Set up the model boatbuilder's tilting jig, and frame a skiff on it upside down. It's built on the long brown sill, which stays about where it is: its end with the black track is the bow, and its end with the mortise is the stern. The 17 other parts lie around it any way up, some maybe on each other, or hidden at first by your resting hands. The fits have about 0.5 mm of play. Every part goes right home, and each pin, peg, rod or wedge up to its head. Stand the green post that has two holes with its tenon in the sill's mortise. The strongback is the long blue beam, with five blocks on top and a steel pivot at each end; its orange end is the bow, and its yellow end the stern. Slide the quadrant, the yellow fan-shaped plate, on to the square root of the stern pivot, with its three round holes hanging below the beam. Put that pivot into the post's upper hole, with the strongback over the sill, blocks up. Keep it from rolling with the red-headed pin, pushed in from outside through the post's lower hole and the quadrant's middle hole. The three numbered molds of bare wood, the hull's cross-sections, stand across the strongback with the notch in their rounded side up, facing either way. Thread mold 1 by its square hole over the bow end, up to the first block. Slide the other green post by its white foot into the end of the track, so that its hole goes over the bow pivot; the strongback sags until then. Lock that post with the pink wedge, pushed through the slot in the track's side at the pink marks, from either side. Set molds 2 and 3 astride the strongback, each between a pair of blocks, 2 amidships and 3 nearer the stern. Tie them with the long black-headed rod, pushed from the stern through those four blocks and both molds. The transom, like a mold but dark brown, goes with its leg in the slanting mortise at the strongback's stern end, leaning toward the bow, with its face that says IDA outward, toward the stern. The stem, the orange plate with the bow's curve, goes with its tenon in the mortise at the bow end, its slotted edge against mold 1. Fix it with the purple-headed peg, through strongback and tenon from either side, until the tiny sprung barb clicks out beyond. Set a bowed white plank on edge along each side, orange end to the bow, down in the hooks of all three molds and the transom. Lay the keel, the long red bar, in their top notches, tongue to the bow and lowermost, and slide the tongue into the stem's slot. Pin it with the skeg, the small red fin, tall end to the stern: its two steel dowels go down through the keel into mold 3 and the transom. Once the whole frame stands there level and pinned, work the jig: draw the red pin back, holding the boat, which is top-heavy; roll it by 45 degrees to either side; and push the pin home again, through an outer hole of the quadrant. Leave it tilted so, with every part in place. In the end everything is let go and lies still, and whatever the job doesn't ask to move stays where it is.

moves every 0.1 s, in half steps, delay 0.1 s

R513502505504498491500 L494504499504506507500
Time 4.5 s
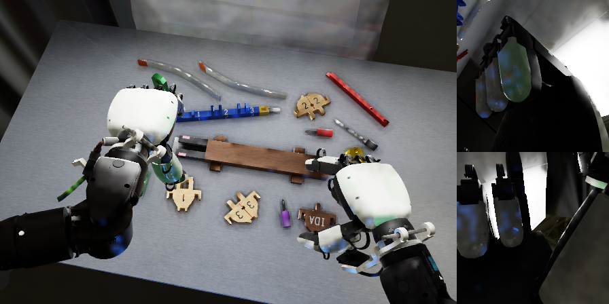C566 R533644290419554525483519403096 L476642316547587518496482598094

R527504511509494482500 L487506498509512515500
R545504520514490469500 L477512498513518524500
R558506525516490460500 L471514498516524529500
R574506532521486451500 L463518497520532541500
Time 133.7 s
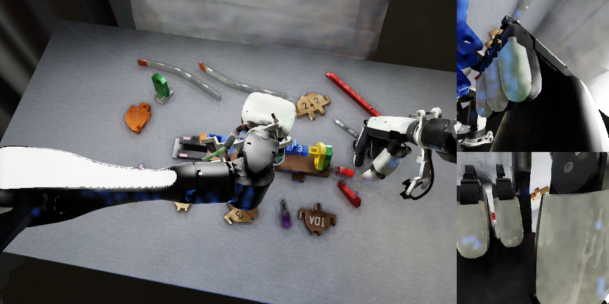C566 R571684319426559468500452412030 L522671326540592495516498599014

R495512497
R495512497
R495512497
R495512497
R495512497
R495512497
R496512499
R495512497
R495512497
R496512499
R495512497
R495510497
R495506497
R495506497499498496468
R495506497501496496468
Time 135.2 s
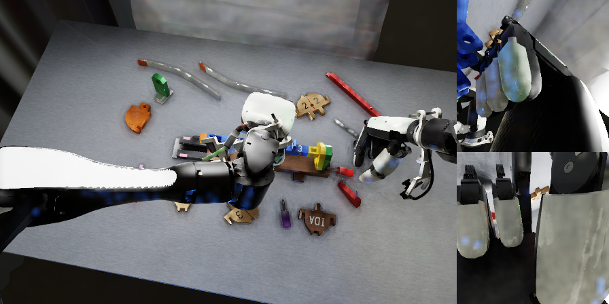C566 R571685319427560468500453412011 L522671326540592495516498599014

R495504497500496500482
hold
R504496501
R504494501
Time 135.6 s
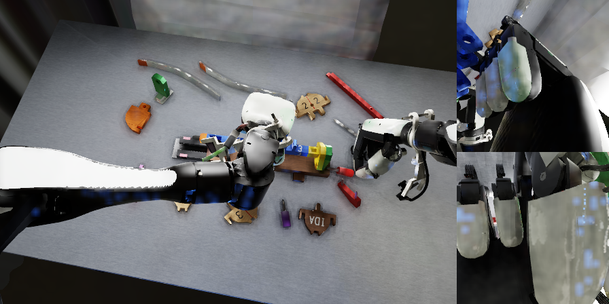C566 R570686318428560466501452412000 L522671326540592495516498599014

R502496502
R502494502
R502490502
R504484501
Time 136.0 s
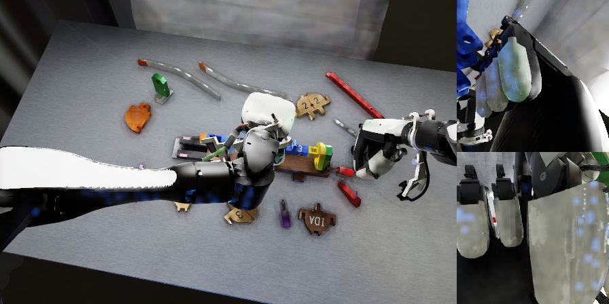C566 R570685318427560466501452412000 L522671326540592495516498599014

R503476504
R503472504
R500470502
R502476502
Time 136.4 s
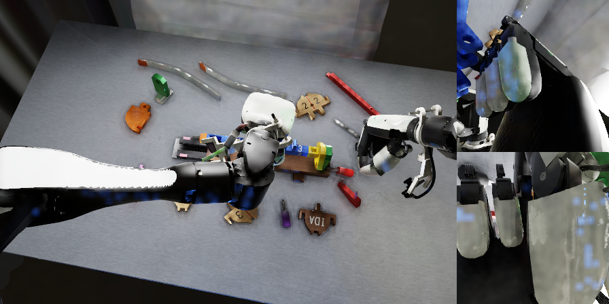C566 R571680319427560467501452412000 L522671326540592495516498599014

R500482502
R500492500
R498496500
hold
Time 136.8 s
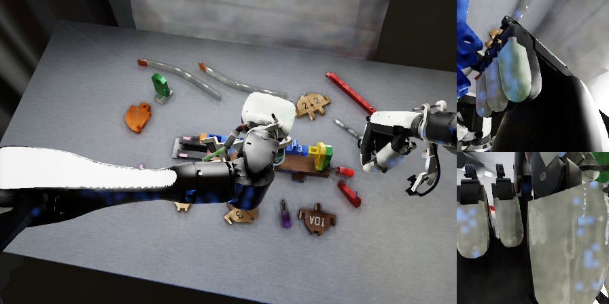C566 R571679319427560467501452412000 L522671326540592495516498599014

hold
R496498501502498500514
R494498501504498501507
R491498504507498503512
R491500504507498505511
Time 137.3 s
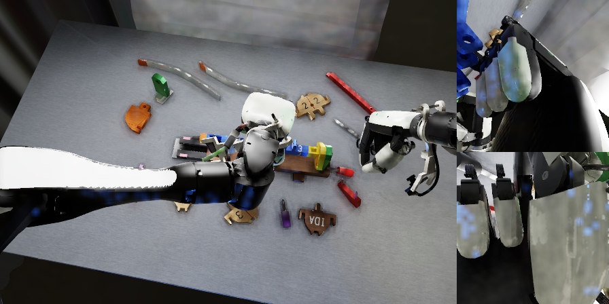C566 R570678320427560467503455411004 L522671326540592495516498599014

R488502502507498505520
R488502500507498505517
R488502500507498505522
R488502500507498505517
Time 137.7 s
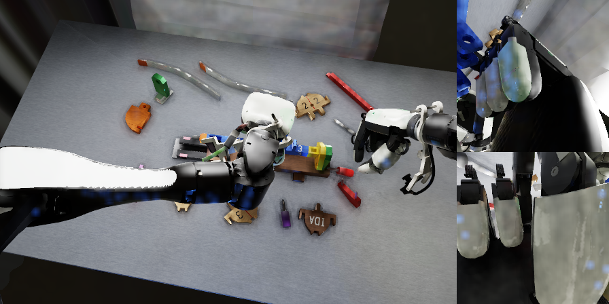C566 R568678320427560469506460408019 L522671326540592495516498599014

R489506498505498503515
R489508496503498504511
R489510494502498502508
R489512494502498502506
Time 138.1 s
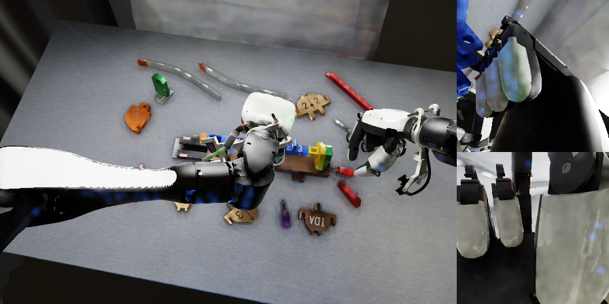C566 R566680320426560469509464407029 L522671326540592495516498599014

R491508494500500502505
R497504496498502502505
R500502498500500500505
hold
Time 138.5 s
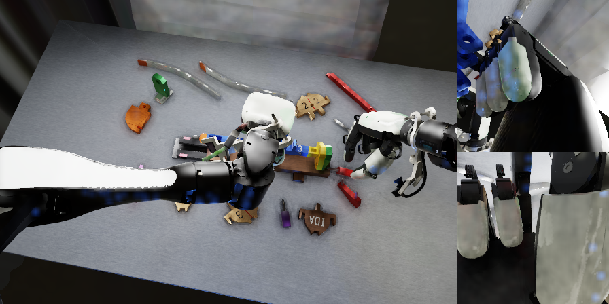C566 R565680320426560470509464407030 L522671326540592495516498599014

hold
R497514496
R495524495
R493526493
R489522496
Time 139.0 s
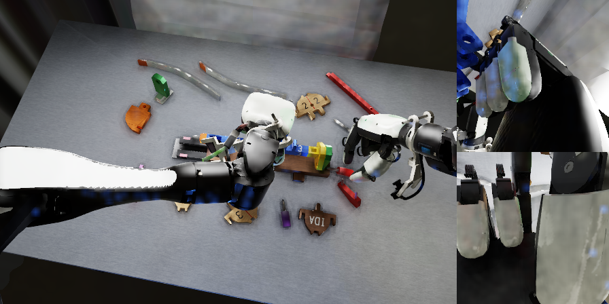C566 R564684319426560469510464407030 L522671326540592495516498599014

R491516498
R495514497
R498510498
R498510498
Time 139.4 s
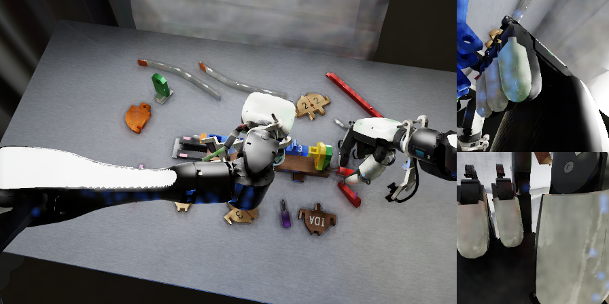C566 R563685319425559470509465407030 L522671326540592495516498599014

R497510496
R498510498
R498510498
R498510498
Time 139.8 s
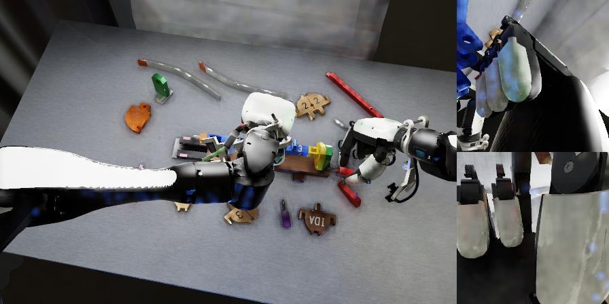C566 R563685319425559470509465407030 L522671326540592495516498599014

R498508498
R498508498
R498508498
R498508498
R498508498
R500508498
R500508498
R500508498
R498508498
R498508498
R500506498
R500504498
R498504498500500498468
R498504500500498498468
R500502498500498498482
R502498498500498500491
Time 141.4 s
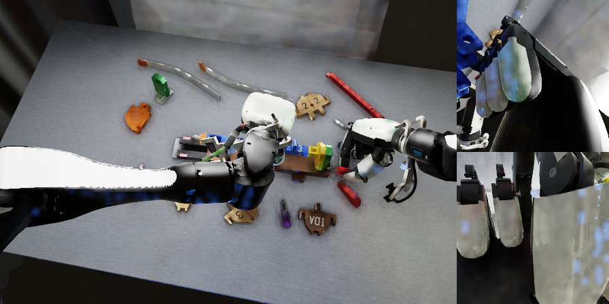C566 R563686319425560470508464407013 L522671326540592495516498599014

R502498498500498500491
R502498498500498500491
R502494498
R502492498
R502482500
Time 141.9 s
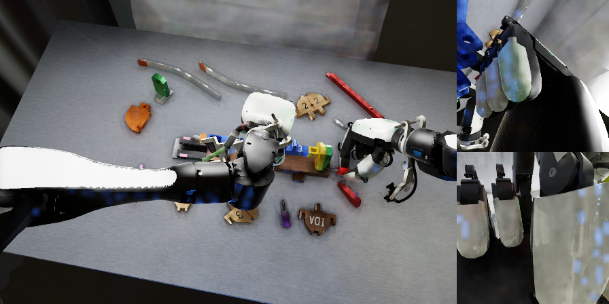C566 R563686318426560469509464407012 L522671326540592495516498599014

R502474502
R505468505
R506460509
R505466507
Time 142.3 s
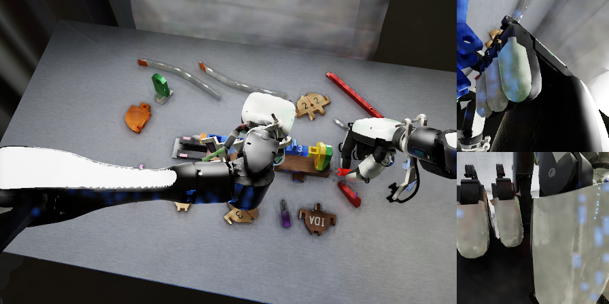C566 R564682318427561468510463407012 L522671326540592495516498599014

R503474505
R501484504
R501488504
R501490504
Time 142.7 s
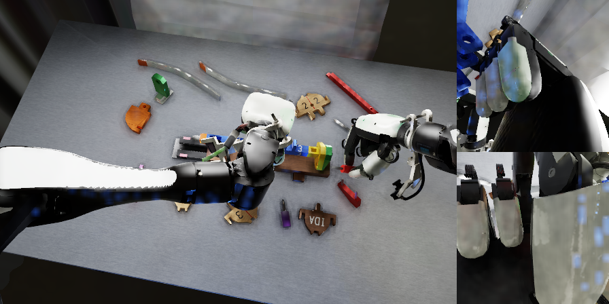C566 R564680318427561468510464407012 L522671326540592495516498599014

R501490504
R501490504
R501490504
R501492504
R498494502
hold
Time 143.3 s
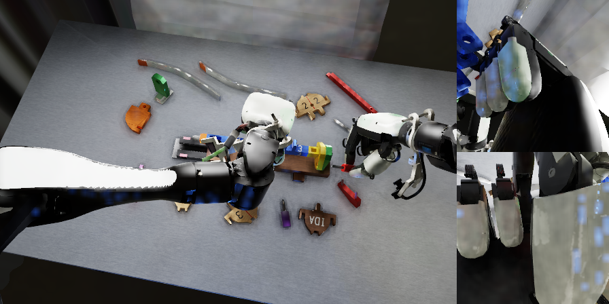C566 R564679318426560469509464407012 L522671326540592495516498599014

hold
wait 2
R500498502
R501496504496500499492
R503496504493500497492
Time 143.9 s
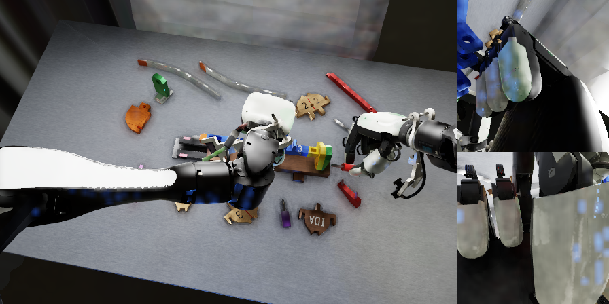C566 R564679318425559469509462408012 L522671326540592495516498599014

R507496505495498495492
R505494505495498495492
R503492505493500493492
R504492507493500493492
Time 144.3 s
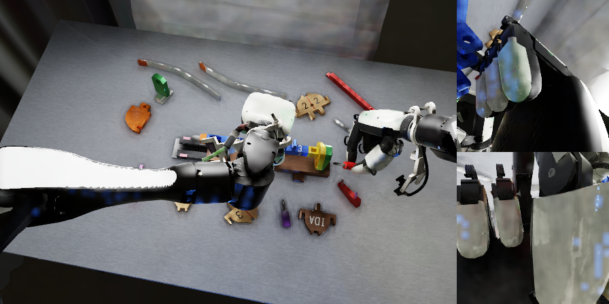C566 R565677319427559466507457410012 L522671326540592495516498599014

R505492507492498491492
R505492507490500492492
R505492507490500492492
R506490509488500490492
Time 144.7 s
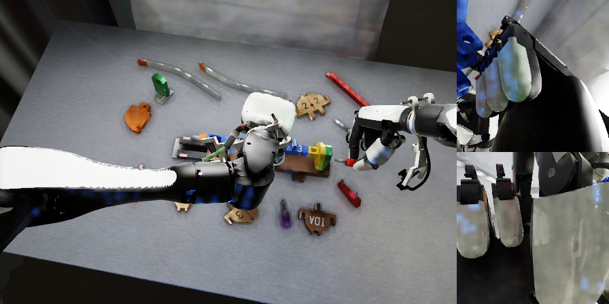C566 R566675320430560462504450414012 L522671326540592495516498599014

R504488509486500491492
R505484513484500489492
R503484514481500487492
R503484516484500489492
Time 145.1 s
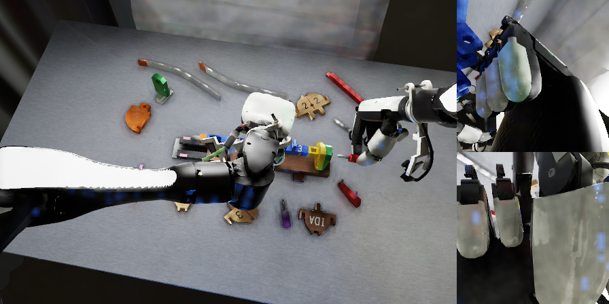C566 R567672322434560456499440420012 L522671326540592495516498599014

R501486516484500491492
R500488512484502493492
R498488513486502493492
R498490509489500494492
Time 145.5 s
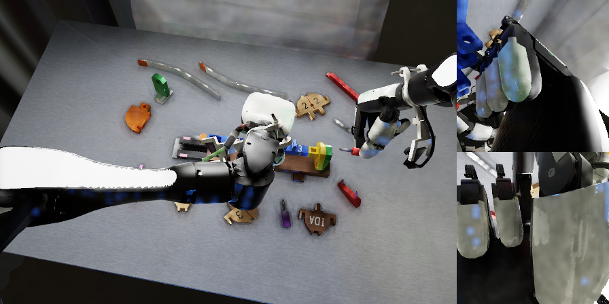C566 R567669324436559450495433426012 L522671326540592495516498599014

R498492509491502496492
R499496506493502497492
R501496504495500497492
hold
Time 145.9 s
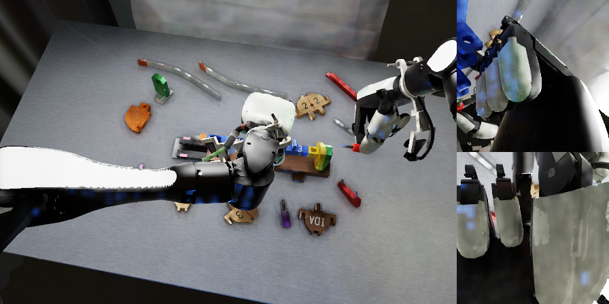C566 R567668325437558448493429430012 L522671326540592495516498599014

hold
hold
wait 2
R503514493
R506526489502502498492
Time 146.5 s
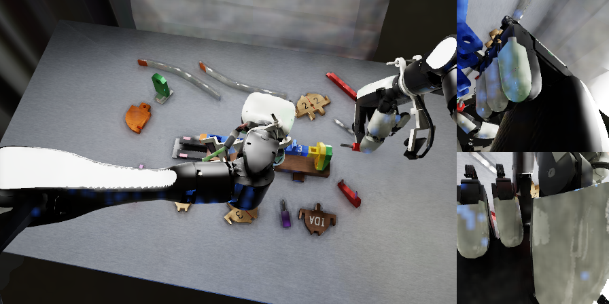C566 R567668325437558448493430429012 L522671326540592495516498599014

R506538480501500496492
R511544473
R498540478502498498492
R484532483504500501492
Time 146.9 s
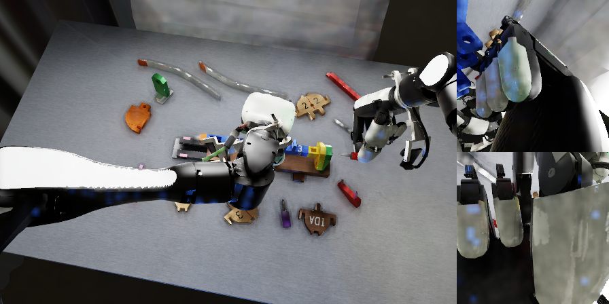C566 R568676322438560449492430429012 L522671326540592495516498599014

R474518491
R469506498
R482502502
R496502499
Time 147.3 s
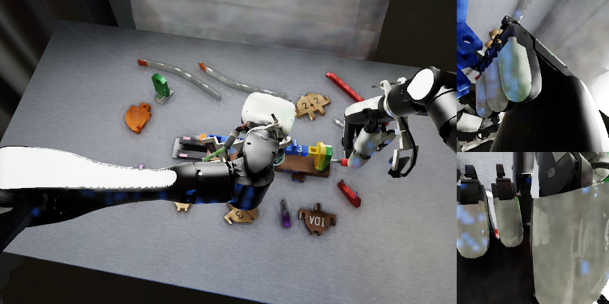C566 R563678321438560449492431428012 L522671326540592495516498599014

hold
hold
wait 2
R500500500500498500492
R500498502
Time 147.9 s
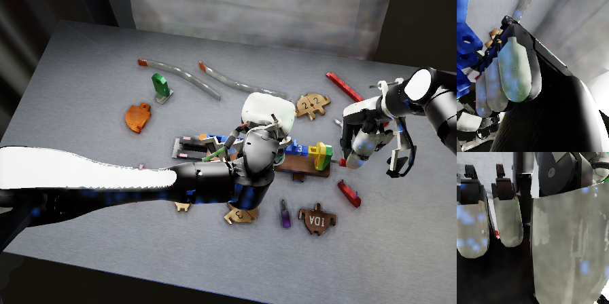C566 R563678321438560449493431428012 L522671326540592495516498599014

R496498503
R495498503
R492500502
R492500500
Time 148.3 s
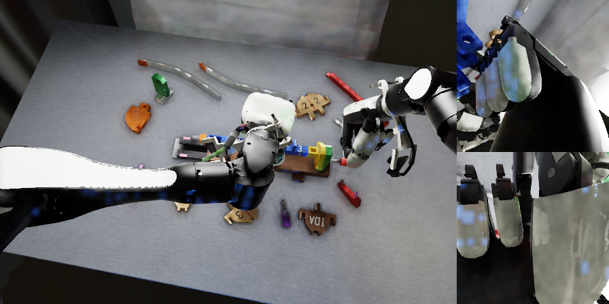C566 R563678321438560449493432427012 L522671326540592495516498599014

R492500500
R490498500
R488498502
R486498503
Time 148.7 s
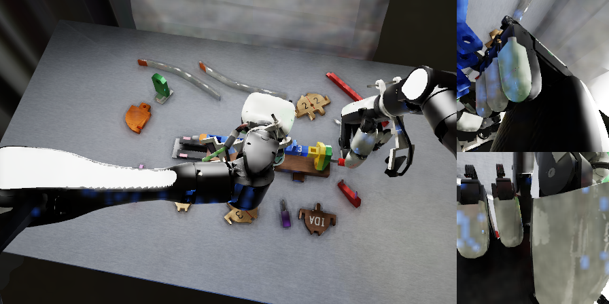C566 R562678321439560449492431428012 L522671326540592495516498599014

R488500502
R492500500
R494500499
hold
